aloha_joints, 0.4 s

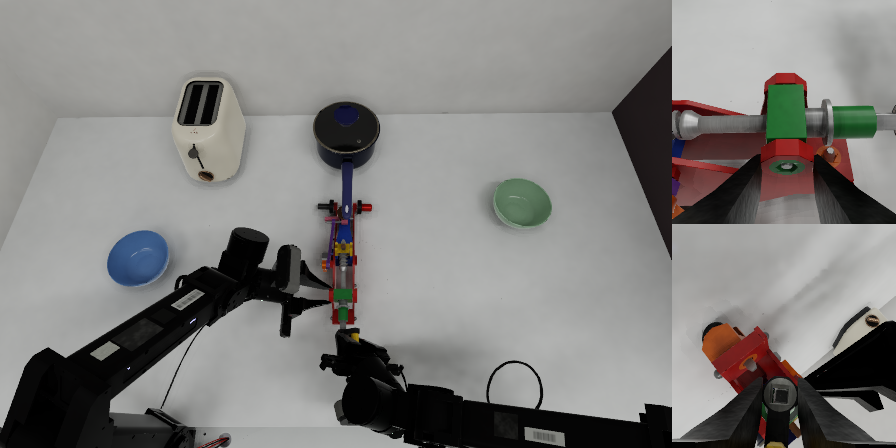R joints 78 72 36 -6 39 -102, 179 -10 92, 71 44 -55, 3 76 64, 20. L joints -26 90 48 -10 53 47, 256 26 92, -3 -88 -47, -100 3 0, 26. Camera 56 -1 805, 44 1 -90, 0 -100 -1
[-0.455, 1.573, 0.844, -0.168, 0.922, 0.816, 0.29, 1.353, 1.258, 0.634, -0.100, 0.689, -1.788, 0.23]

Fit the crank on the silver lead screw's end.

[-0.455, 1.573, 0.844, -0.168, 0.922, 0.816, 0.00, 1.338, 1.263, 0.633, -0.081, 0.673, -1.809, 0.00]
